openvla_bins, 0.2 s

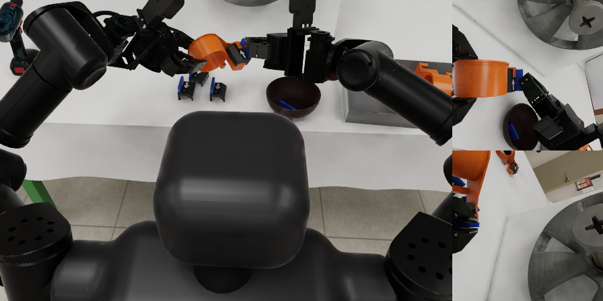R 58 -254 958, -60 -35 72, 80 -22 56, 6. L -68 -214 904, 66 -9 75, 45 84 -30, 47. Camera 685, -2 -68 -74

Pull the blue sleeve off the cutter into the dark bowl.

128 128 128 128 128 129 0 128 128 128 128 128 128 0
